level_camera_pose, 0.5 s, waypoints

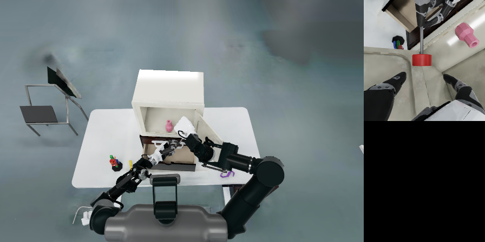R 29 876 547, 21 85 48, -74 -18 65, 53, tips 10 102 204, 8 180 212, -5 121 139, -23 127 137, -41 133 146. L 2 967 533, 92 -34 20, -1 47 88, 5, tips 4 119 197, 6 155 201, 14 120 137, 31 123 129, 49 129 136. Camera 1267, 1 82 57, 100 -1 0
R507719387521585548426482565053t500500500i500500500m500500500r500500500l500500500 L501742383592466520499547588005t500500500i500500500m500500500r500500500l500500500

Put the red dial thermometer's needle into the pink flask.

R508729388521585548426482565058 L501742383592466520498547588000
